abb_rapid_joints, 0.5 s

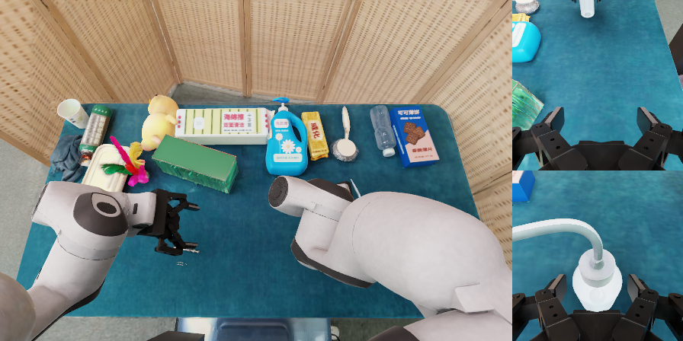R joints 18 23 -3 -135 -61 128 105, 467 -257 59, 8 -70 -71, -99 -12 0, 71. L joints 13 -9 -7 -157 -61 129 93, 373 170 160, 7 -66 -75, -99 -11 0, 85. Camera 239 2 871, 39 3 -92, 8 -100 0
T_ROB_R: MoveAbsJ [17.6,22.5,-2.6,-134.5,-61.0,128.3,105.3], vmax, fine, tool0;
T_ROB_R: g_MoveTo 70.9;
T_ROB_L: MoveAbsJ [12.6,-9.0,-6.5,-157.5,-60.5,128.5,92.8], vmax, fine, tool0;
T_ROB_L: g_MoveTo 84.8;

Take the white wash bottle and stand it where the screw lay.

T_ROB_R: MoveAbsJ [20.6,16.7,0.8,-134.4,-53.8,121.9,101.4], vmax, fine, tool0;
T_ROB_R: g_MoveTo 84.0;
